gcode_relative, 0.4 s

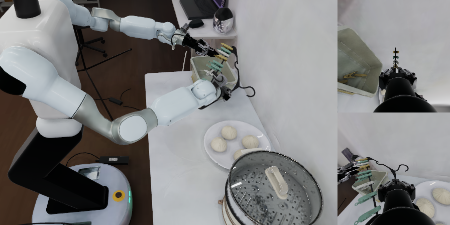R 759 83 188, 64 59 -49, 47 -81 -35, 6. L 728 282 270, 82 -52 -24, 3 -38 92, 20. Camera 357 -862 974, 8 72 -69, 99 -11 0

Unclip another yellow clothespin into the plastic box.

T1 G91 G1 X0.0 Y0.0 Z0.0 A0.0 B0.0 C0.0 S0.0
T2 G91 G1 X-11.5 Y6.7 Z3.8 A0.0 B-0.1 C0.1 S0.0
